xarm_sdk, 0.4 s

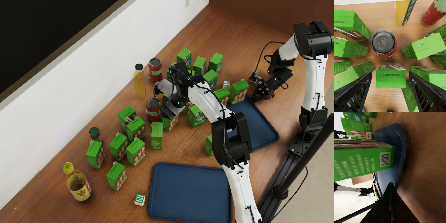R 251 -304 20, 34 81 -48, -17 -44 -88, 0. L 482 -6 114, 43 0 -90, -2 -100 -1, 81. Camera 78 580 1101, 33 -47 -82, -82 -58 0
right.set_servo_cartesian([250.6, -304.2, 20.5, -118.5, -0.5, -22.4])
right.set_gripper_position(0)
left.set_servo_cartesian([481.7, -5.8, 114.3, -179.2, -25.5, -1.7])
left.set_gripper_position(685)

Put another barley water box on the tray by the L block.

right.set_servo_cartesian([240.2, -305.8, 11.9, -121.9, 0.7, -20.4])
left.set_servo_cartesian([478.4, -5.2, 88.6, -178.9, -25.0, -2.0])
left.set_gripper_position(692)
